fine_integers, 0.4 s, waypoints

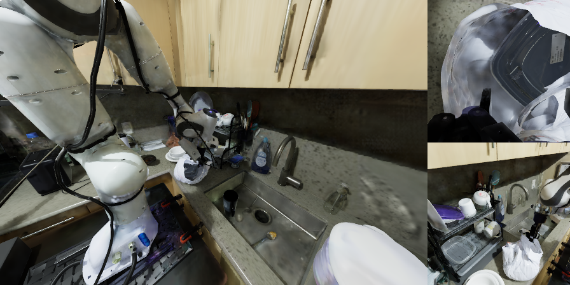R 121 -354 165, 37 1 -93, 92 8 37, 62. Camera -402 -12 579, 66 -62 -41, -68 -74 2
12056,-35449,16452,19223,20932,3846,6167

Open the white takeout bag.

13029,-35464,9998,19570,20755,3944,6216
